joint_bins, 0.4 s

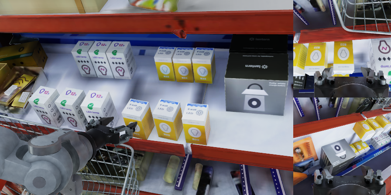R joints 19 -25 -67 126 -70 14 11, 417 -328 202, 79 45 -41, -20 83 52, 71. L joints -43 -45 104 -128 78 21 59, 511 106 104, 85 -17 -50, 20 98 1, 72. Camera -3 -188 705, 68 28 -68, 20 -96 -20

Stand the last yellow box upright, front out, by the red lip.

128 128 128 128 128 128 128 183 100 147 119 92 112 111 143 183
